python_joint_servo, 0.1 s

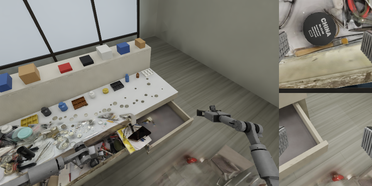R joints -99 95 111 -100 24 45 -12, 598 -438 128, 74 -1 -67, 1 -100 2, 81. L joints 74 101 -52 -62 -5 65 -75, 354 301 -83, 13 6 -99, 37 -93 -1, 81. Torso joints 257. Base. Camera 60 3 858, 69 0 -72, 0 -100 1
right.servo_j([-1.729, 1.665, 1.937, -1.745, 0.426, 0.780, -0.208])
right.gripper.move(0.081)
left.servo_j([1.291, 1.768, -0.907, -1.088, -0.089, 1.135, -1.303])
left.gripper.move(0.081)
torso.move(0.257)
base.move(0.000, 0.000, 0.000)

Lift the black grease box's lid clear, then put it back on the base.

left.servo_j([1.273, 1.761, -0.872, -1.028, -0.117, 1.084, -1.323])
base.move(0.000, 0.000, 0.001)
